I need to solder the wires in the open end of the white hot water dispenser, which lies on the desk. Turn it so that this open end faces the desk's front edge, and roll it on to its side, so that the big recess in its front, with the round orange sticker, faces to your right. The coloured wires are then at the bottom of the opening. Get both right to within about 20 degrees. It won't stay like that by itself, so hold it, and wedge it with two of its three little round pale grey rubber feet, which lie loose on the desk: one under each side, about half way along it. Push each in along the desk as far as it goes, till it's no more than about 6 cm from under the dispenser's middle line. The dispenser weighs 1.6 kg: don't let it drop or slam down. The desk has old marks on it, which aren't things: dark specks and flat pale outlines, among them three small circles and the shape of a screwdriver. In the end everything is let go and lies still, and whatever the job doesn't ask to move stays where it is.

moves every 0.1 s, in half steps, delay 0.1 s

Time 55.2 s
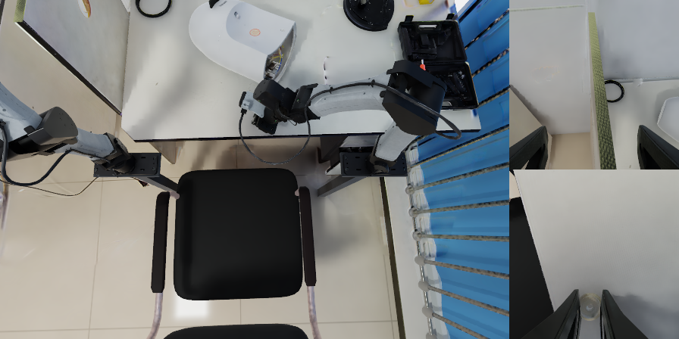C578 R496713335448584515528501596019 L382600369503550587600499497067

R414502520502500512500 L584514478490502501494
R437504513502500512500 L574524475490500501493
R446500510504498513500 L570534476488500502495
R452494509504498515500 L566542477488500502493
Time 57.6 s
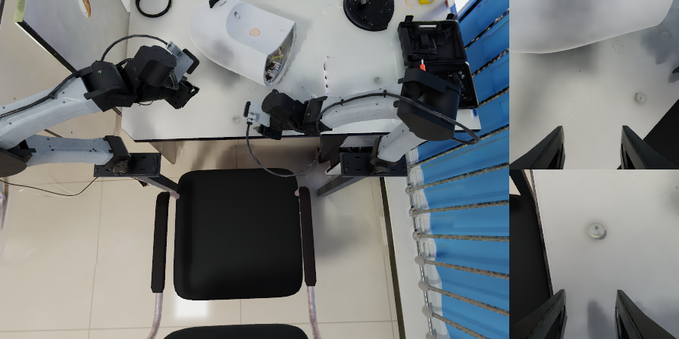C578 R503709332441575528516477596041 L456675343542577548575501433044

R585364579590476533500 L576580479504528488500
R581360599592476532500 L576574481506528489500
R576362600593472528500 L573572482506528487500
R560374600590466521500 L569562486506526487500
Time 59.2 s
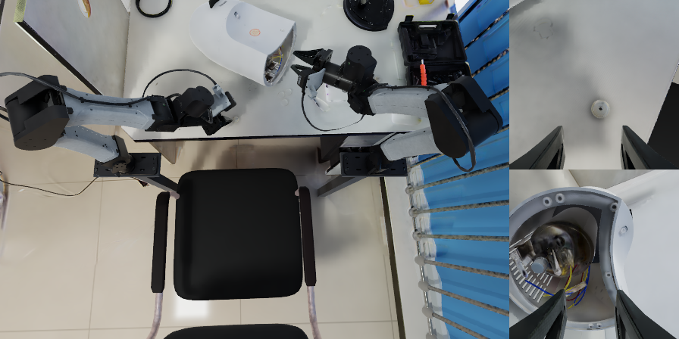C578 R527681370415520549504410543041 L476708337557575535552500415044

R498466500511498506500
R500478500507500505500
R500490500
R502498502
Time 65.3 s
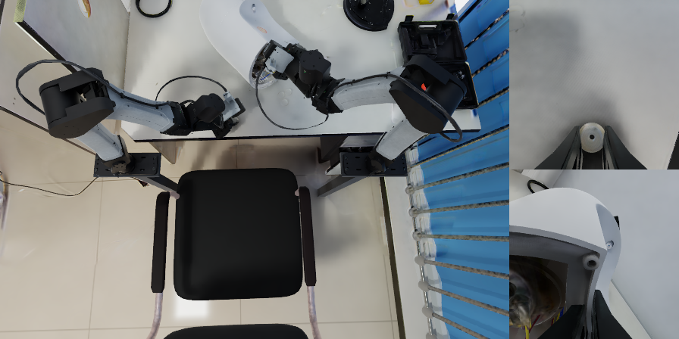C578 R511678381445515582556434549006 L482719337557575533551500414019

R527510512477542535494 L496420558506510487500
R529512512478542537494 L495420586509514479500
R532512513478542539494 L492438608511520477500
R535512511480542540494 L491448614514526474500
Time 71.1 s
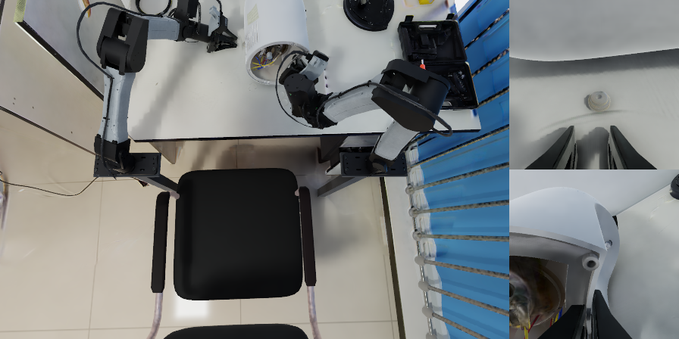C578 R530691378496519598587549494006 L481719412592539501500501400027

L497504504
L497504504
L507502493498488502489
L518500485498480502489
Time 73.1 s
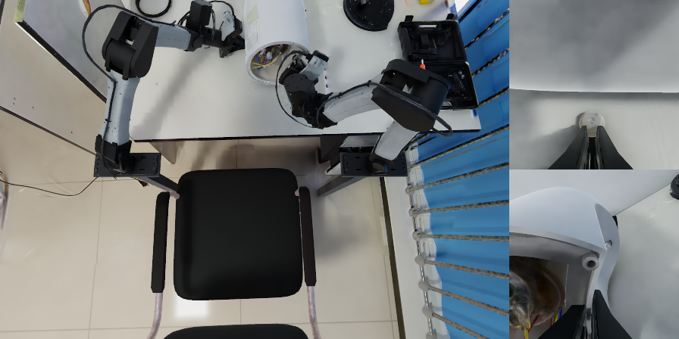C578 R530691378496519598587549494006 L491719409590543510512499401008

L518502501503504494500
L518502501503504494500
L516502500503504494500
L514502500503504494500
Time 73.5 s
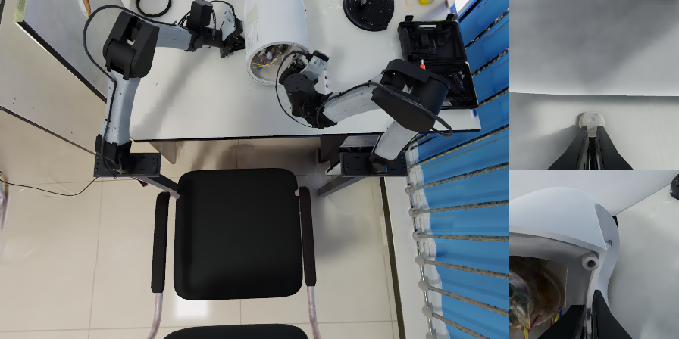C578 R530691378496519598587549494006 L492719409590542511512499401008

L510502499501504496500
L507502497
L505502497
L503502496
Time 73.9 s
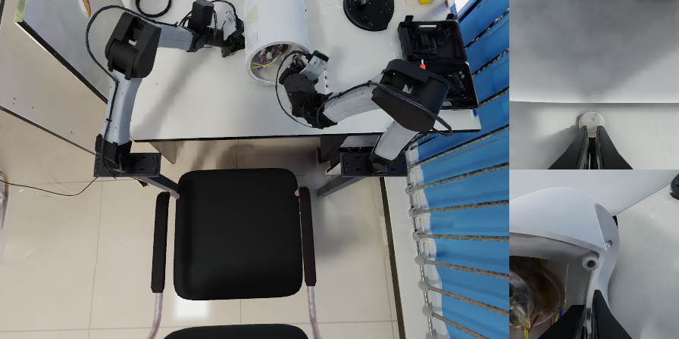C578 R530691378496519598587549494006 L493719410591540510511500401008

L503502496
L501502496
L501502496
L501502496
L501502496
L501502496
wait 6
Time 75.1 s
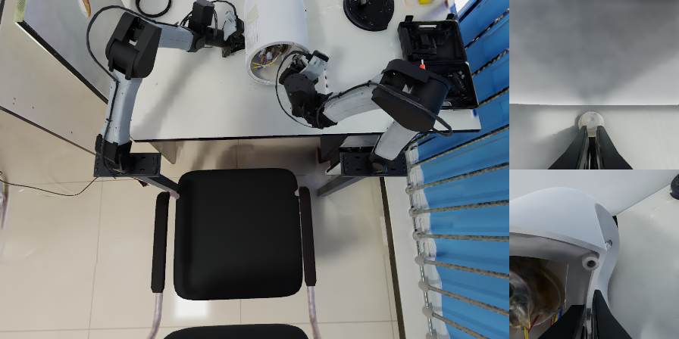C578 R530691378496519598587549494006 L494719409591540509510500401008

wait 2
L474500498
L450498497
R496494501503502492494 L422488493499500504519
R488490500502502486494 L398476493499498510519
R482488499503500480494 L393462500499494518524
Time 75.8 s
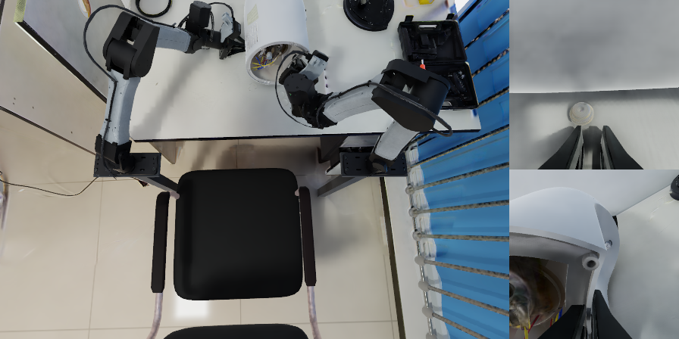C578 R530690378497519598588547494006 L490719406592539506507499400021

R478488499505500481494 L398446509501492520514
R474490496505498479494 L422440509505494519512
R469492493505496477494 L442434510510498516505
R467492493503494476494 L466434513515500508500
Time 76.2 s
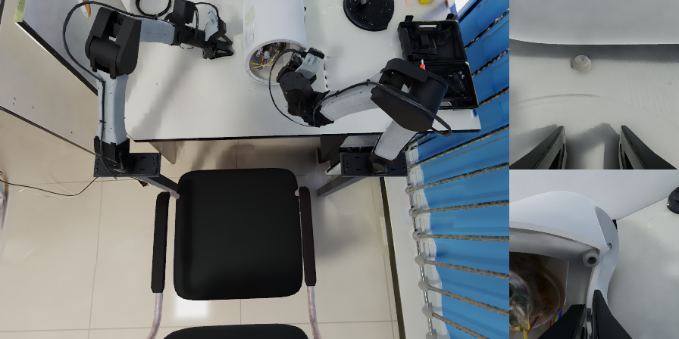C578 R528689378500517599592539493006 L476718405587549504509492401043

R467490493503494476494 L479436519518498503500
R473494494503496482494 L486436528520496499500
R479496495503496490494 L487436532523496497500
R482498495503496496536 L489434535523496497500
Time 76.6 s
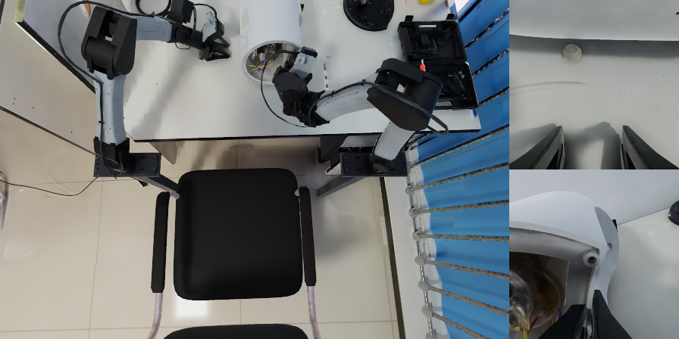C578 R525687378501516599596529495006 L474718402585552502508490401044

R484500496502496498536 L489434535523496497500
R475504494500490502525 L491436533521496495500
R447512492495474505500 L496446528519498495500
R440516493493468507500 L501466518513500496500
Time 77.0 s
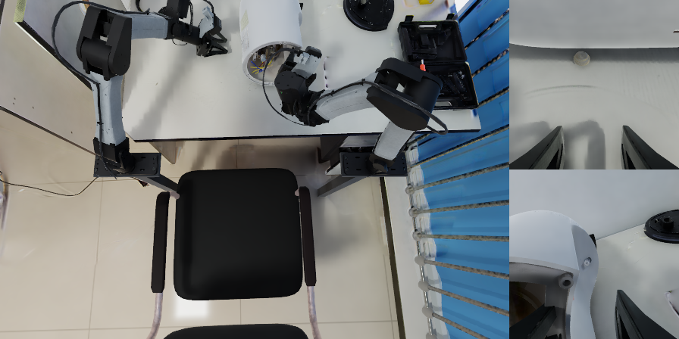C578 R531685378514511598595526483041 L472713405585552506510495401044

R442520496491468505500 L504486511508500497500
R446520496492468503500 L503500505
R450520497492470503500
R458516500492474503500 L502504498
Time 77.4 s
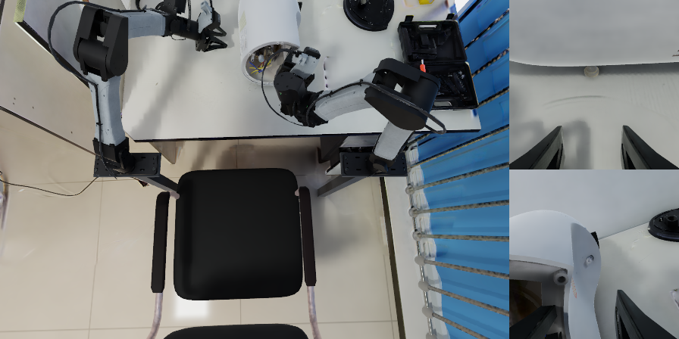C578 R529685378511511599595527486041 L473710407586550509510500400044

R468512487492478501500 L501506496
R474508474494482501500 L501506494
R483504461494486501500 L501508494
R494500455494488501500 L501508494
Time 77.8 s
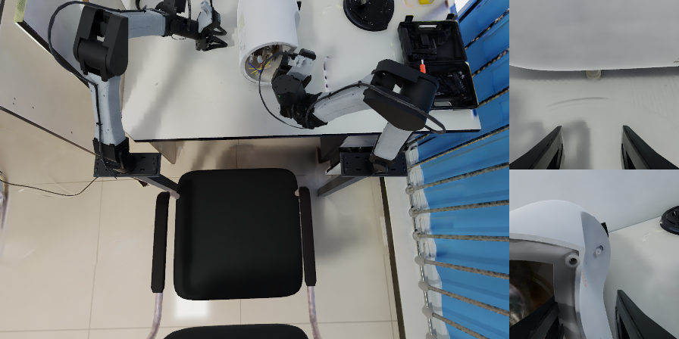C578 R525687376504513599596526492041 L473709408586550509510501400044

R528498460490492501500 L501508494
R556500464488494498500 L501506494
R580508479486494496500 L501506494
R588516491482492495500 L501504496
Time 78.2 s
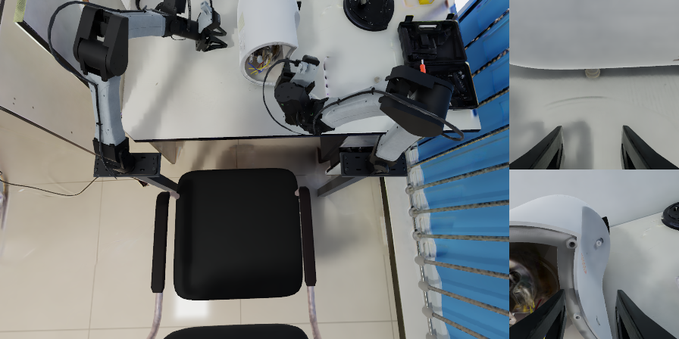C578 R528685370501516599596526495041 L473710407586550509510501400044

R604528507479488493500
R620532520477488493500
R632536523475484490500
R628540525473478490500
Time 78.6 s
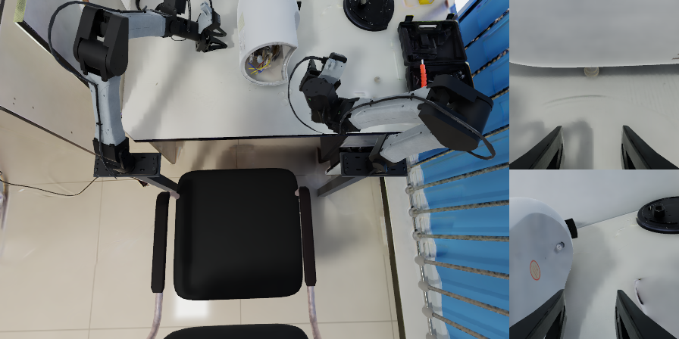C578 R549687372503523597597524491041 L473710407586550509510500401044

R620542524471472488500
R608546520469466487500
R593552512468460485500
R582558506464456483500
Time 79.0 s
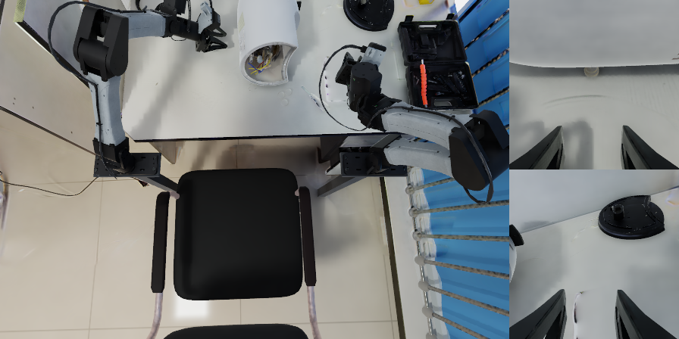C578 R576689378507532594597520486041 L473710407586550509510500401044

R563570483457448479500
R550576465449442476500
R542566450447438478500
R541550443446440482500
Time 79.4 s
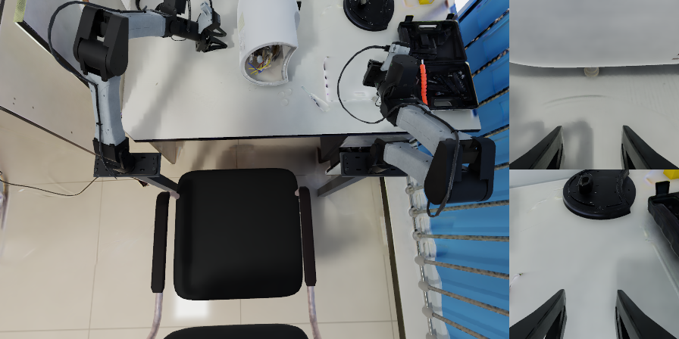C578 R597699377504552585599506491041 L473710407586550509510500401044

R535544455453444491500
R526550463456450496500
R497554477469458504500
R477546489483466506500
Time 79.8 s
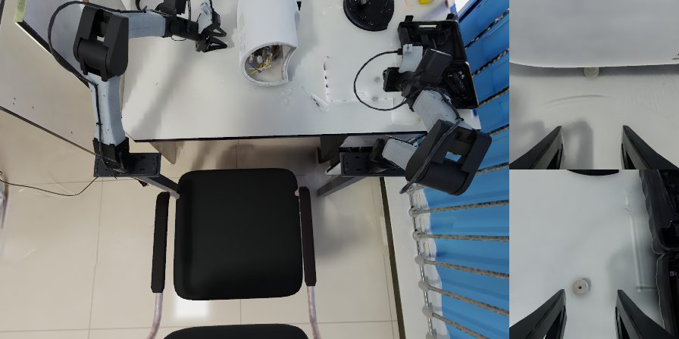C578 R609705373498572569600497506041 L473710407586550509510500401044

R470518498497476508500
R473500502505482507500
R479490505507488507500
R479488505509490509500
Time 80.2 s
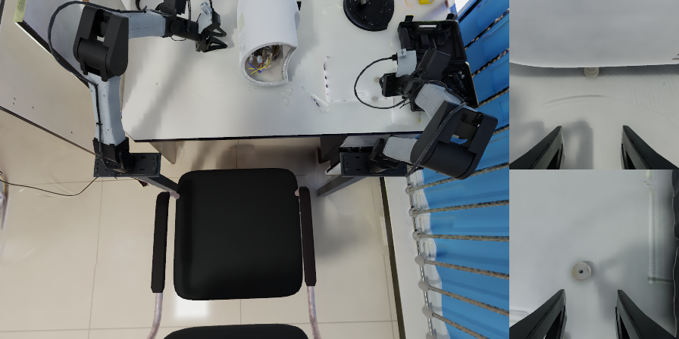C578 R609711371493577563599498514041 L473710407586550509510500401044

R481490503507490509500
R481490503507492509500
R481492503507492509500
R486492502505494507500
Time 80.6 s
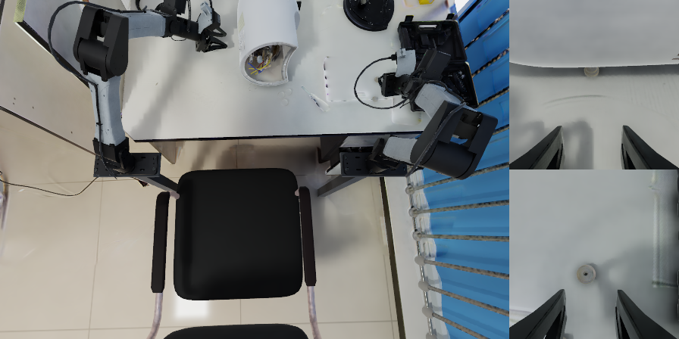C578 R607710372490576564599499517041 L473710407586550509510500401044

R492496501503496505500
R496498497
hold
R503502496
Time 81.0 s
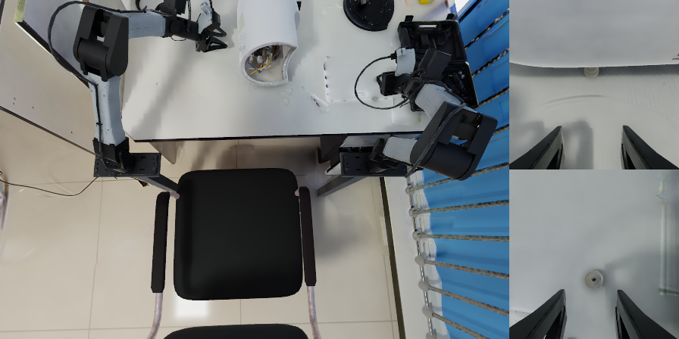C578 R606709372486574565598501520041 L473710407586550509510500401044

R503504496
R503506496
R501506496
R501504496
R502504498
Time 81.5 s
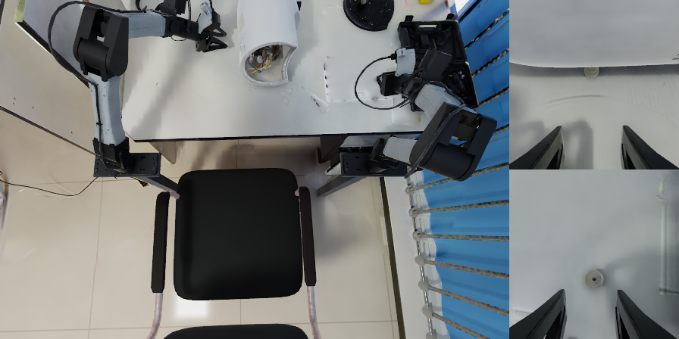C578 R606709372486574565598501519041 L473710407586550509510500401044

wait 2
R501518508
R500532514
R500532516
R501528518
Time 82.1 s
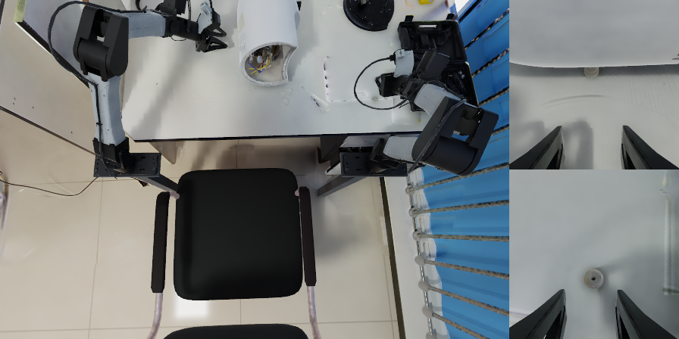C578 R606713372486575564598502519041 L473710407586550509510500401044

R502518525505502497500
R501520522505502497500
R499520520
R502514516
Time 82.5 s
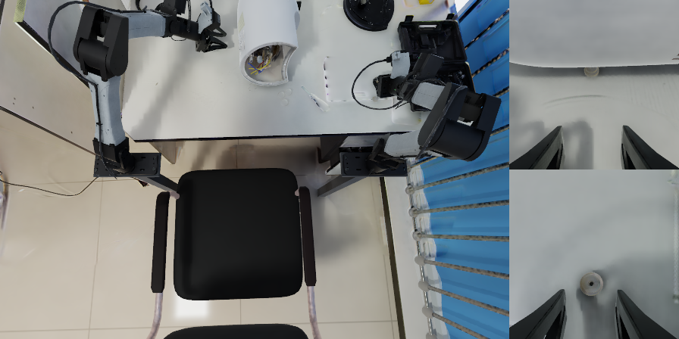C578 R606717374486576564598502520041 L473710407586550509510500401044

R501512518
R500512516
R498516514
R499514510
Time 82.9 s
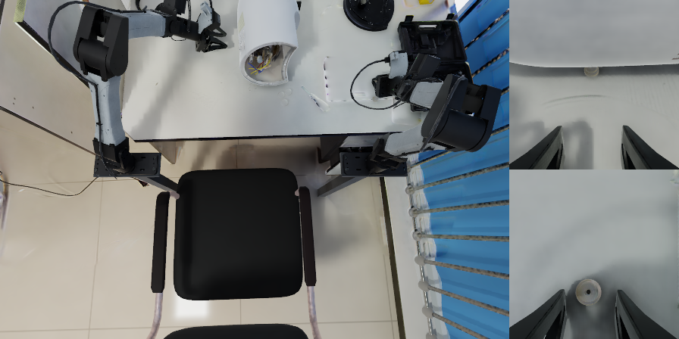C578 R606719376486575565598501519041 L473710407586550509510500401044

R501508508
R499508504
R498508502
R498508500
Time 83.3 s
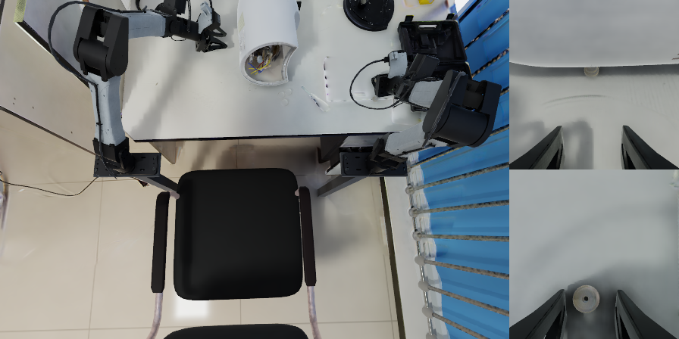C578 R606719377487574566598500519041 L473710407586550509510500401044

R498508500
R498508498
R499508496
R499508496
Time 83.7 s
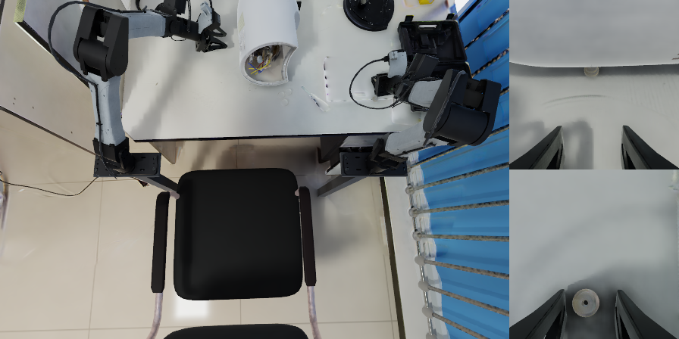C578 R606719378487574566598500519041 L473710407586550509510500401044

R499508494
R499508494
R499508494
R497508493
R497506493496500501471
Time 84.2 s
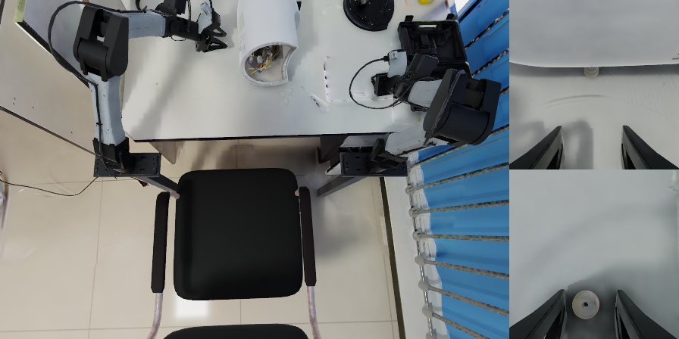C578 R606719378487573567598500518041 L473710407586550509510500401044

R497506493496500501471
R499506492496500501484
R503506492496502499494
R503506492496502499494
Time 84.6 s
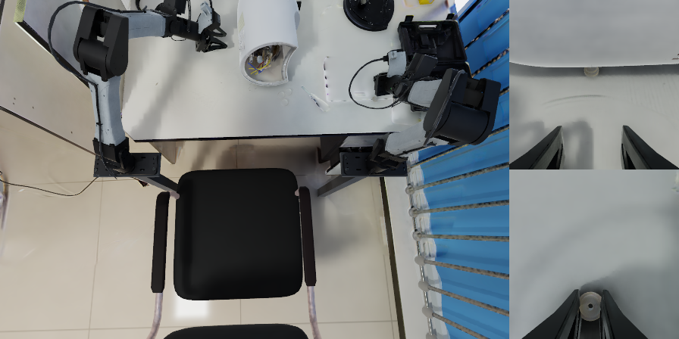C578 R605719378486573567598501519019 L473710407586550509510500401044

R501506492496502499494
R501488492496500499504
R501470494
R484442502501488504500
R467416515507476507500
R424414548521458511500
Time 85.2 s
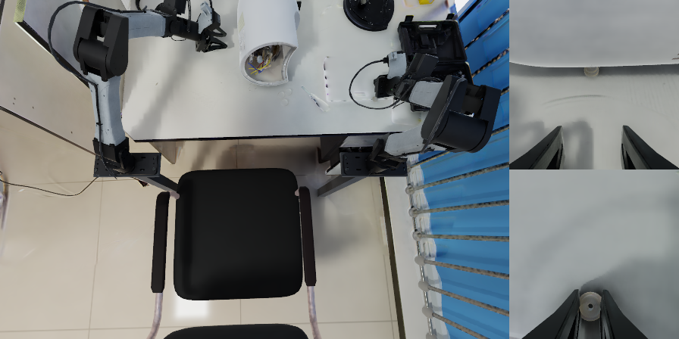C578 R605718374486577562598503519019 L473710407586550509510500401044

R383422568528440516500
R350444575531428523500
R343454578533422525500
R344446588540422528500
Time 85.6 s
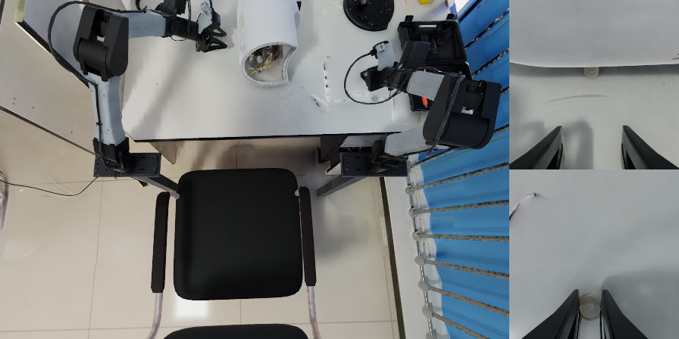C578 R589715379465575556590509543019 L473710407586550509510500401044

R342432596548420529500
R338426600554418532500
R336426595554416534500
R336430587551418536500
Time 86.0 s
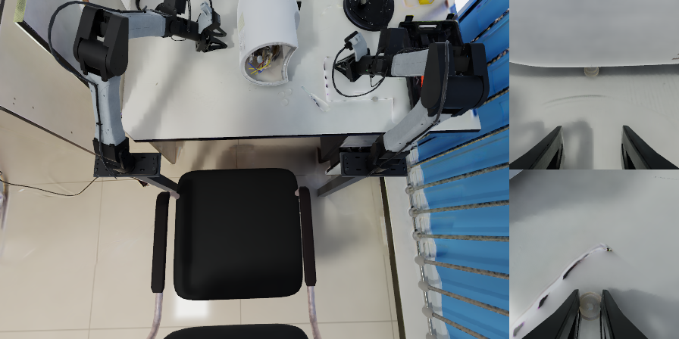C578 R566716390438565543566515573019 L473710407586550509510500401044

R337432577547420535500
R354442561542430532500
R369454550538440530500
R401472530529454524500
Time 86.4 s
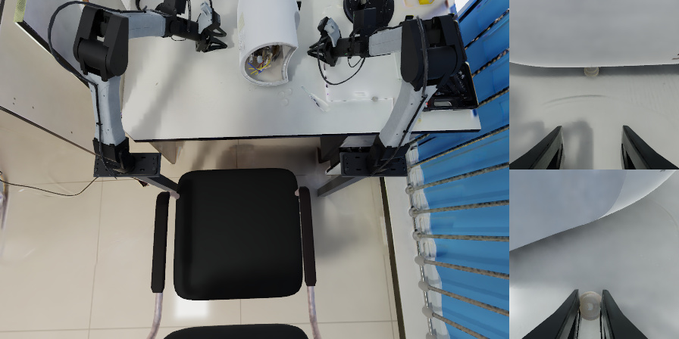C578 R544714401419552526536510593019 L473710407586550509510500401044

R424486519523466522500
R445484514519476519500
R457480518522482517500
R462470523522484517500
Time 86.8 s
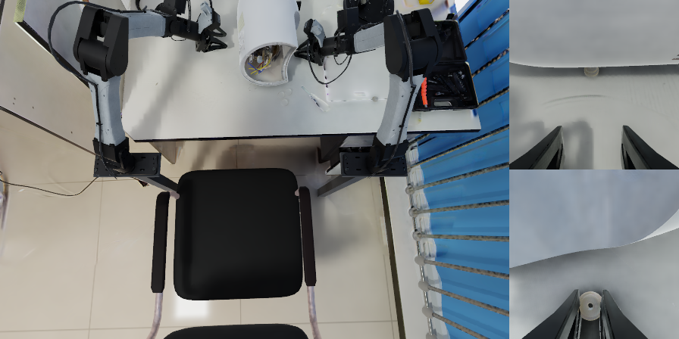C578 R534719402414548516523509597019 L473710407586550509510500401044

R465474521522486515500
R465478517518488515500
R466482513516488513500
R466486511515490510500
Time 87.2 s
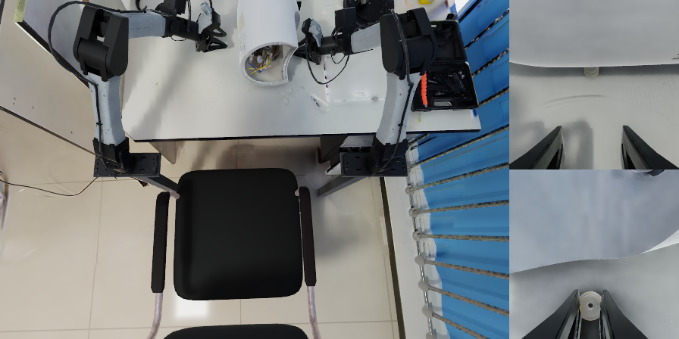C578 R532719404412545515520506598019 L473710407586550509510500401044

R466490511513490510500
R471490508511492508514
R475490506509494507513
R477488507509494507509
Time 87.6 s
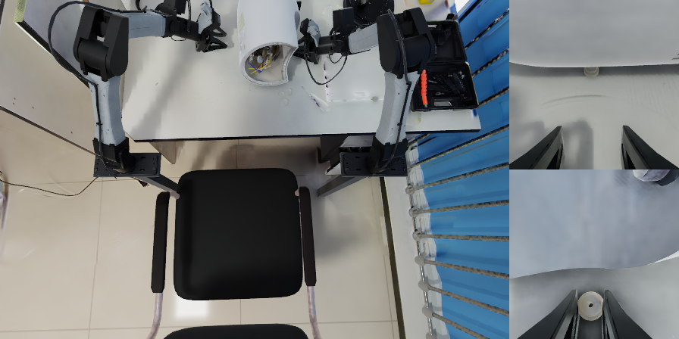C578 R530719405411543515518504598026 L473710407586550509510500401044

R484488510507496505500
R488488510505496505500
R488488510505496505500
R507484505505498505500
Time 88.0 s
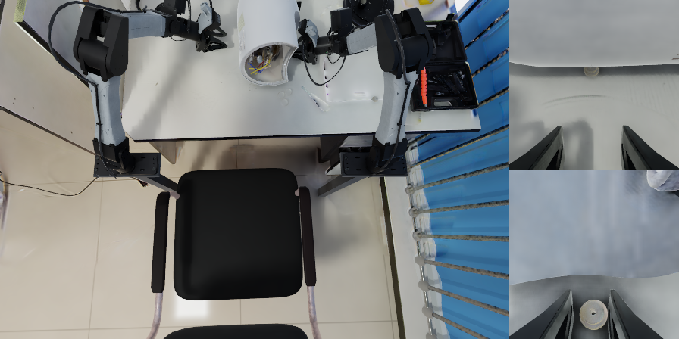C578 R529719405410542514517503598030 L473710407586550509510500401044

R528478500505498505500
R553480494503498505500
R571480486503496505500
R561488487
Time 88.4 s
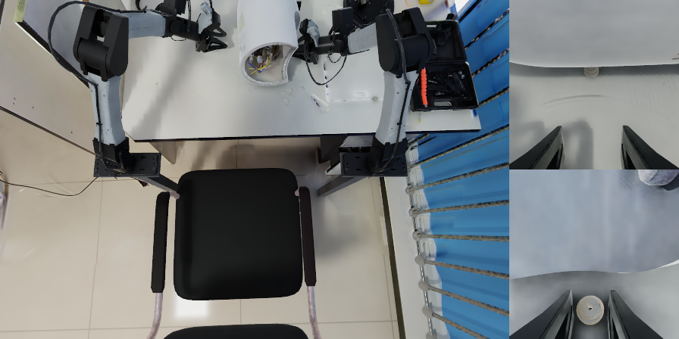C578 R531719405410541514516502599030 L473710407586550509510500401044

R538494487
R512498486502496502495
R506504487502496500495
R504504486
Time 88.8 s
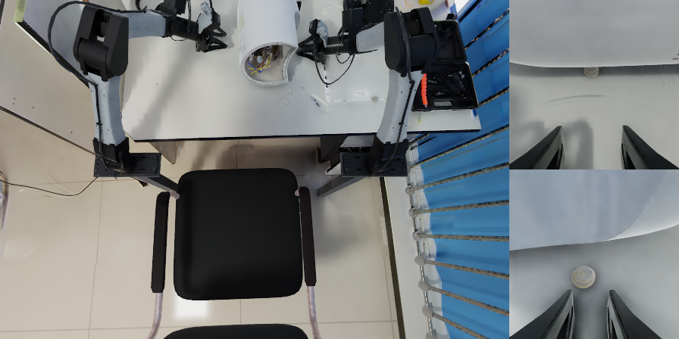C578 R537720405410540515517501599028 L473710407586550509510500401044

R504506488
R504506488
R506504489
R506506489
R506506489
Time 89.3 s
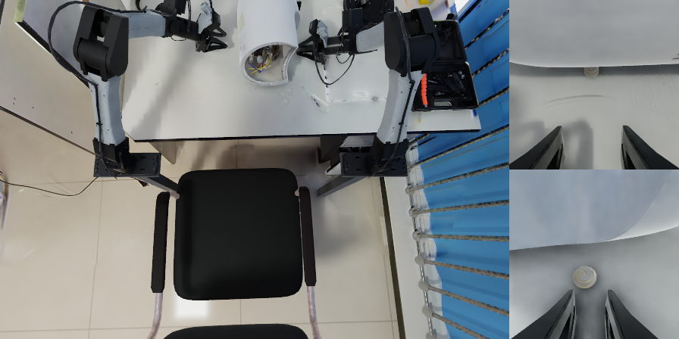C578 R537719405409540515516500599026 L473710407586550509510500401044

R504506488
R503504490
R503504492
R503504494
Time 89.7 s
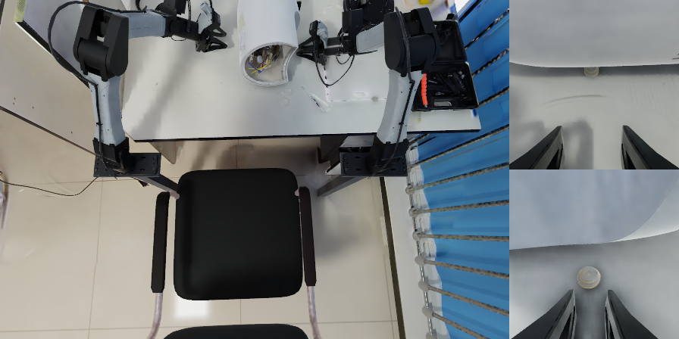C578 R537719404409539513514499599026 L473710407586550509510500401044

R505504497
R504504499
R504504499
R498504500496506497488
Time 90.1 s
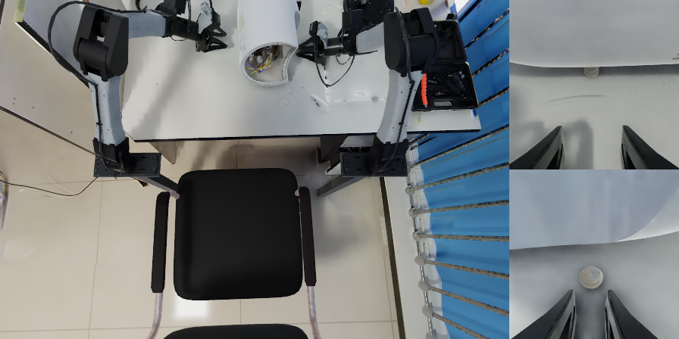C578 R537719404409538513514500599026 L473710407586550509510500401044

R494502501496510497488
R489500504498510498494
R488500514501510496500
R473500518501508496500
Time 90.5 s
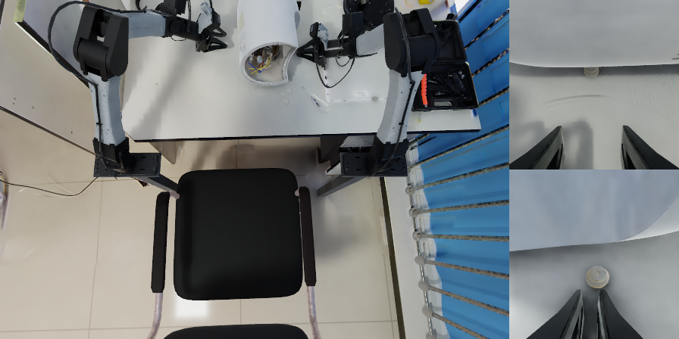C578 R537719403408537513515502599015 L473710407586550509510500401044

R461500521501508494500
R463500519501506496500
R464500523501506496500
R468500526500506498500
